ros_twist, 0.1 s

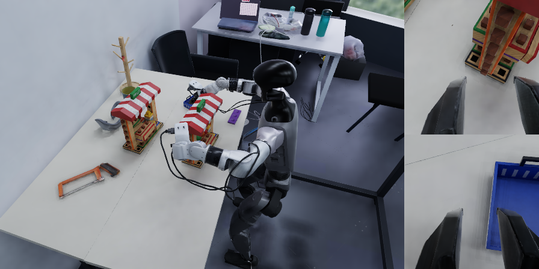R 436 -239 70, 70 -13 -70, -25 -96 -8, 22. L 303 189 209, 26 -72 -64, -92 -38 6, 32. Camera 13 864 972, 23 -68 -70, -95 -31 0

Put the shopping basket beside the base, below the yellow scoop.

right_twist: {linear: {x: 0.004, y: -0.001, z: -0.024}, angular: {x: -0.06, y: 0.04, z: -0.03}}
right_gripper: {position: 0.021}
left_twist: {linear: {x: -0.002, y: -0.004, z: -0.001}, angular: {x: 0.00, y: 0.00, z: 0.00}}
left_gripper: {position: 0.032}
